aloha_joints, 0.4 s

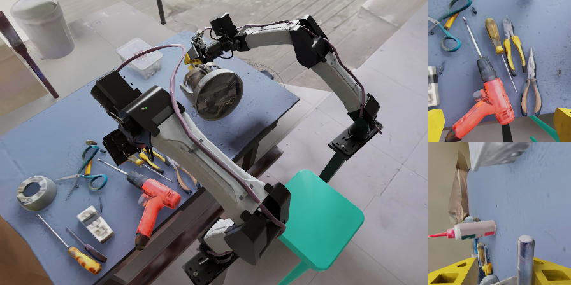R joints 15 149 119 -4 -50 56, 581 -20 83, 31 88 -36, -2 -37 -93, 34. L joints 10 72 86 -76 6 10, 272 341 277, 48 -1 -88, -2 -100 0, 84. Camera -120 439 840, 41 -35 -84, -63 -77 1
[0.173, 1.257, 1.502, -1.327, 0.100, 0.173, 0.89, 0.261, 2.603, 2.078, -0.073, -0.873, 0.982, 0.36]

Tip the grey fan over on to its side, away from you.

[0.002, 1.058, 1.138, -0.984, 0.062, 0.055, 0.75, 0.193, 2.501, 1.942, -0.080, -0.906, 0.935, 0.37]
